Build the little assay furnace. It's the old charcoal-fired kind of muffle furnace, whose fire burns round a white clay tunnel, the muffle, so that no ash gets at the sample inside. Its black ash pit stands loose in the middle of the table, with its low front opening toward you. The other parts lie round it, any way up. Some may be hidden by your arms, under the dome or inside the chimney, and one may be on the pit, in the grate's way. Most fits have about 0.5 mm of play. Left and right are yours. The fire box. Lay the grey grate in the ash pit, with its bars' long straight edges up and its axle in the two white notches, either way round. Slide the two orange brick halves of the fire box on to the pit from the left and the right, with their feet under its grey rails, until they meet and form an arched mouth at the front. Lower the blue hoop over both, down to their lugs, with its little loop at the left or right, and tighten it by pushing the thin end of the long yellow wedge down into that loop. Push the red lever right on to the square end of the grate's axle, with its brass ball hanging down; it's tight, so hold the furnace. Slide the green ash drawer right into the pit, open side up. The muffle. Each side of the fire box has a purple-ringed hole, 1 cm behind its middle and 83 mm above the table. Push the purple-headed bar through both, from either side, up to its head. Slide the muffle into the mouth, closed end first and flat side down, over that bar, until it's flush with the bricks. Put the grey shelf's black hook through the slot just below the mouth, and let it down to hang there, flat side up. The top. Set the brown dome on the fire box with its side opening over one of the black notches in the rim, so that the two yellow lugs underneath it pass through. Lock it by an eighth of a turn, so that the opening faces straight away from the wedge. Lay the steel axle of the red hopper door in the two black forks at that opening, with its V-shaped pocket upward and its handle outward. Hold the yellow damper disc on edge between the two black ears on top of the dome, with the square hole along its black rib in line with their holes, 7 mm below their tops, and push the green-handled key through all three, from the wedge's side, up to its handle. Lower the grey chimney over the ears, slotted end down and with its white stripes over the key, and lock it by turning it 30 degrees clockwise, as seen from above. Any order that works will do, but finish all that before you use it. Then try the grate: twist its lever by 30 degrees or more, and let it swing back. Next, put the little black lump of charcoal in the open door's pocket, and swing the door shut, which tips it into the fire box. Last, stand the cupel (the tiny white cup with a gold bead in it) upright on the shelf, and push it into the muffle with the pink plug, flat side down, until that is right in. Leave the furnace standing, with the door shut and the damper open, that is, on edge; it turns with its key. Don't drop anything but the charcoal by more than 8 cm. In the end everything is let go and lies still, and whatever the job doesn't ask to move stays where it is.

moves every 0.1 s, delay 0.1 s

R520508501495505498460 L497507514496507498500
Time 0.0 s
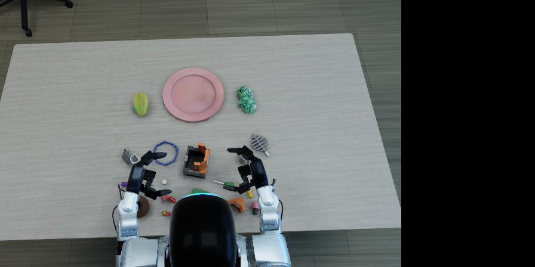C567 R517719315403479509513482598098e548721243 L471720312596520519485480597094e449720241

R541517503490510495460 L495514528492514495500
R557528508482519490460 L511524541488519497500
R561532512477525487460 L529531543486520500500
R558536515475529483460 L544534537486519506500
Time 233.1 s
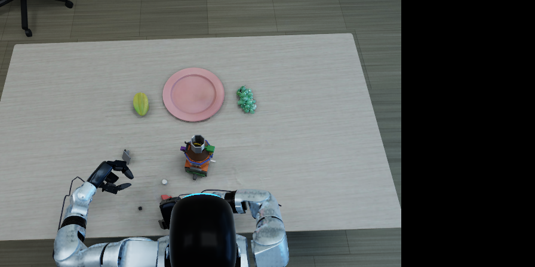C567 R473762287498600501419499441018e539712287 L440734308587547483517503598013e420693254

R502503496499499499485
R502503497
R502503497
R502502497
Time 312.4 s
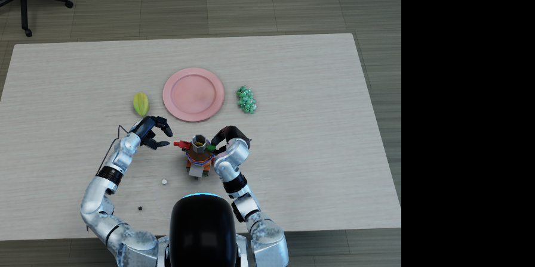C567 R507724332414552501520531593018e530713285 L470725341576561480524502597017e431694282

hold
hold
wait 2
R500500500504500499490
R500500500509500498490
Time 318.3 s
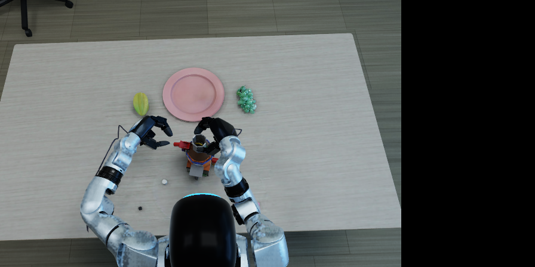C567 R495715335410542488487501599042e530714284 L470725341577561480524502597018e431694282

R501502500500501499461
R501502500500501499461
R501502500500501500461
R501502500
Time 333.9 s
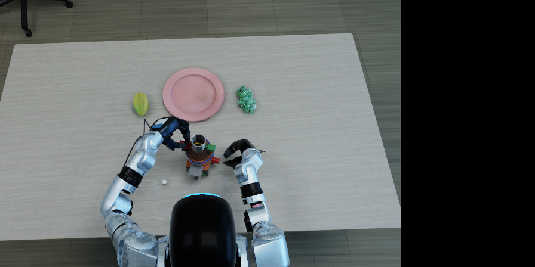C567 R519752332410544495516543589024e539719277 L484726338556578471543503590009e440702285

R500500500500500500505
R500500500500500500505
R500500500500500500505 L499500500500499500514
R500500500500500500505 L499500500500499500514
R500500500500500500505 L500500500500500500511
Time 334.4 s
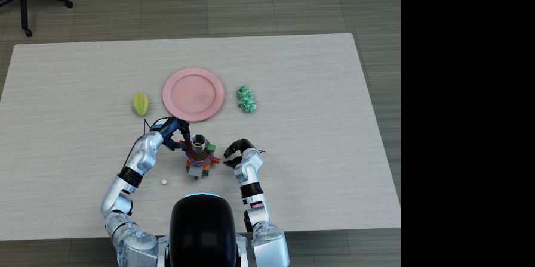C567 R519752332410544495516543589024e539719277 L484727338556578471543503590011e440702284

R500500500500500500505 L499500500500500500508
R500500500500500500505 L499500500500500500506
R500500500500500500505 L500500500500500500506
R500500500500500500505 L500500500500500500505
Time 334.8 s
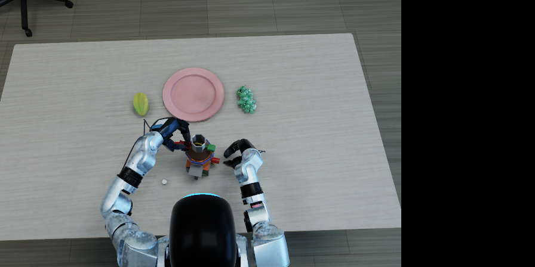C567 R519752332410544495516543589024e539719277 L484727338556578472542503591014e440702284

R500500500500500500505 L500500500500500500505
R500500500500500500505 L496494502500500500505
R500500500500500500505 L492488504500500500505
R500500500500500500505 L490484505500500499505
R500500500500500500505 L492484505500500499505
R500500500500500500505 L496490503
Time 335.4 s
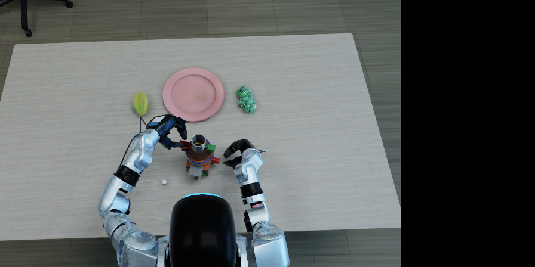C567 R519752332410544495516543589024e539719277 L481723339555579472542503591014e439700285

R500500500500500500505 L499495502
R500500500500500500505 L500497501
R500500500500500500505 L500497501
R500500500500500500505 L501497501
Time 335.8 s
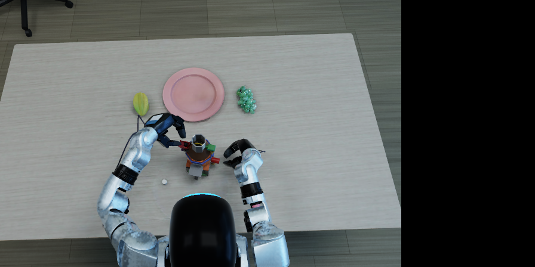C567 R519752332410544495516543589024e539719277 L480722339555578471542503591015e438700285

R500500500500500500505 L501497501
R500500500500500500505 L501498501
R500500500500500500505
R500500500500500500505
R500500500500500500505
R500500500500500500505
R512488493512498500505 L485496505501492494484
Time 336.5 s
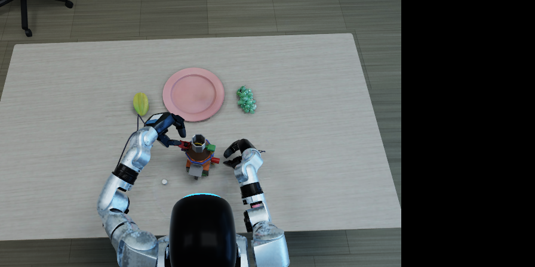C567 R519752332410544495516543589024e540720275 L480722340555578472542503591015e438700284

R524475486523495499505 L469493510501483488484
R525464481537493499505 L463504510502472481490
R515459481544491500505 L467516508502467477500
R507459480548490501505 L476527504502463475500
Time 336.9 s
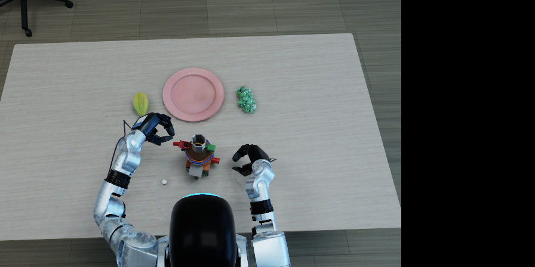C567 R527745324412547504511512599024e545722261 L470725342574566490516497599000e436704278

R504459480549489500505 L482529504503463475500
R502461479550489500505 L493532500503464477500
R501463477549489501505 L501533497503466479500
R500464476549490501505 L511524494502477486500
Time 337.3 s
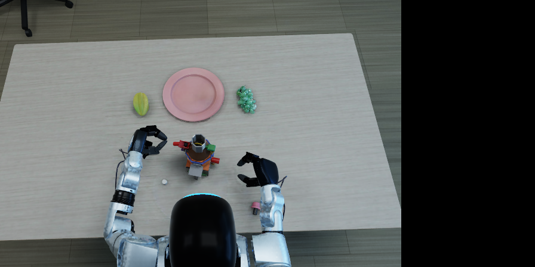C567 R529734316411542517498457590024e548721243 L467736342587541528471497596000e442715268

R501467474547490502505 L516514493501487493500
R501470471546490501505 L513506495501496499500
R501474470545491500505 L510504495
R501477469542491500505 L505504495
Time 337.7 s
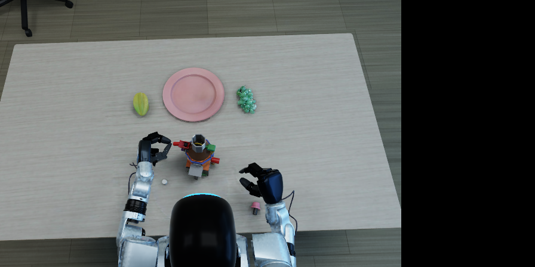C567 R529723308408529527489415552024e552718237 L469739341585535540459498591000e447719265

R501480470540491500505e504501506 L505504495
R502485476530493500505 L505504495
R503491482521496500505 L505504495
R504496490510499501505 L504503496
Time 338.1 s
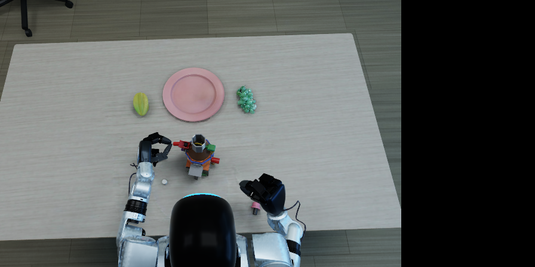C567 R528716300405518527485402512024e552719239 L470739340585535539459498591000e447719264

R504499495503500501505 L503502498
R504500498500501502505
R504500499499502502505
R504500499499502501505
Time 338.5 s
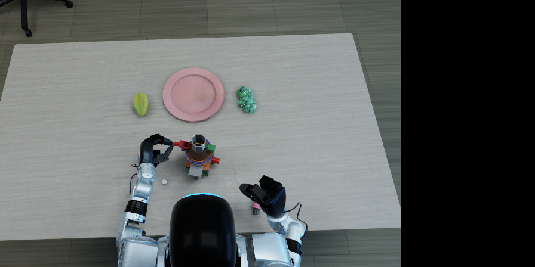C567 R528716299405517526485402508024e552719240 L471740340585536538460498592000e447719264

R504500499499502501505
R504500499499502502505
R503499499500501502505
R502500500500501501505
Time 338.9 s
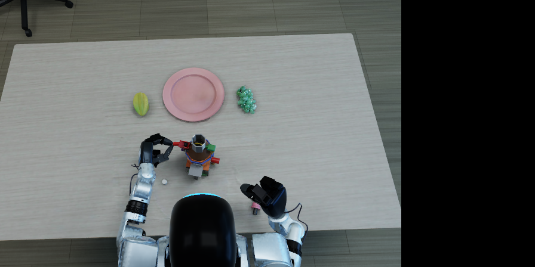C567 R529716299405516527486401509024e552719239 L471740340585536538460498592000e447719264

R501500500500501500505
R501500500500500500505
R500500500500500500505
R500500500500500500505
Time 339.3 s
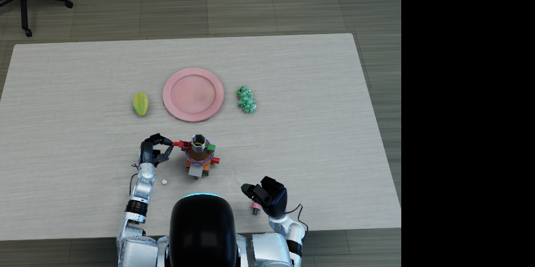C567 R529716299405516528486401509024e552719239 L471740340585536538460498592000e448720264

R500500500500500500505
R500500500500500500505 L507500498
R500500500500500500505 L515500496
R500500500500500500505 L516496495499499500500
R500500500500500500505 L512491496
R500500500500500500505 L505486498
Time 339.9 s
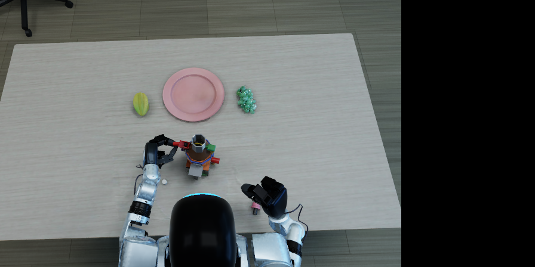C567 R529716299405516528486401509024e552719239 L475739339585536539459498591000e449720263

R500500500500500500505 L501484499
R500500500500500500505 L500483499
R500500500500500500505 L501481500
R500500500500500500505 L504481500
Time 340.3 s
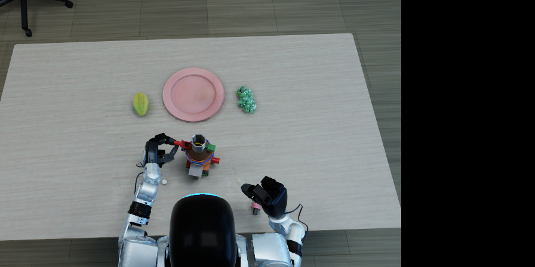C567 R529716299405516528486401509024e552719239 L476734338585537538459498591000e449720264

R500500500500500500505 L506481499
R500500500500500500505 L509484498
R500500500500500500505 L511486498
R500500500500500500505 L509491499
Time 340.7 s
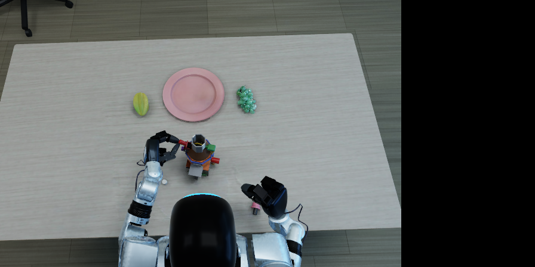C567 R529716299405516528486401509024e552719239 L478728338584537539459498591000e449720265

R500500500500500500505 L505496499
R500500500500500500505 L502498499
R500500500500500500505 L502498500
R500500500500500500505 L502499500
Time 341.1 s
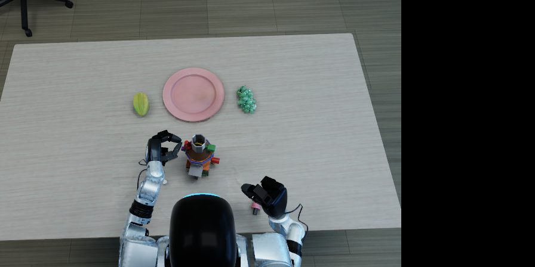C567 R529716299405516528486401509024e552719239 L479727338584537539459498591000e449720265

R500500500500500500505
R500500500500500500505
R500500500500500500505
R500500500500500500505
